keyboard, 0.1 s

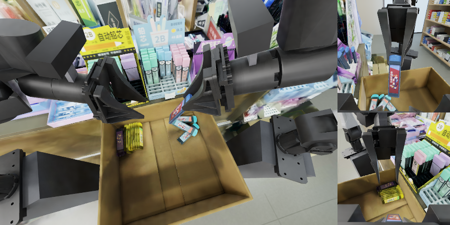R 43 231 152, -88 45 11, 14 3 99, 27. L -69 255 152, 98 22 -2, -1 -4 -100, 44. Camera 519, 0 88 48, 100 0 0

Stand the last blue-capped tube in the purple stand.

R> d3 r5 w4 k1 e2 l1 x11 L> a8 r6 q1 j2
